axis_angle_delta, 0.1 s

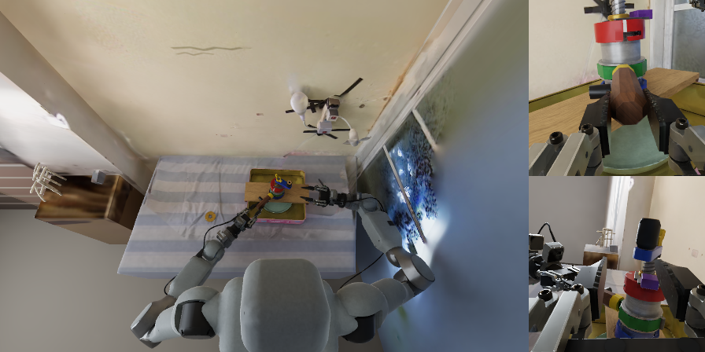R 463 -129 229, 15 98 15, 98 -17 14, 43. L 437 63 125, 71 -70 0, -70 -71 -1, 26. Camera 36 25 1293, 43 1 -90, 0 -100 -1

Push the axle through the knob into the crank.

right position: -1.2 -1.7 -0.8; rotation: -0.84 -0.51 0.19 15.5; gripper: 4.4
left position: 0.0 0.0 0.0; rotation: 0.13 0.05 -0.99 0.1; gripper: 1.3
